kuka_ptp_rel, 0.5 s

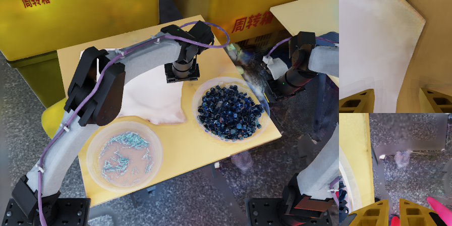R joints -7 102 61 -36 -6 -27, 353 -334 34, 23 8 -97, 35 -94 0, 7. L joints -44 144 127 -57 -13 -48, 424 -42 38, 35 -2 -94, 9 -99 5, 41. Camera -125 4 716, 52 -1 -86, 0 -100 1

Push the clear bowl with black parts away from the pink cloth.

R: PTP_REL {A1 0.07, A2 0.24, A3 0.35, A4 -0.18, A5 0.02, A6 0.10}
R: GRIP(5.6)
L: PTP_REL {A1 -0.01, A2 0.20, A3 -0.86, A4 0.82, A5 0.07, A6 0.20}
L: GRIP(41.5)
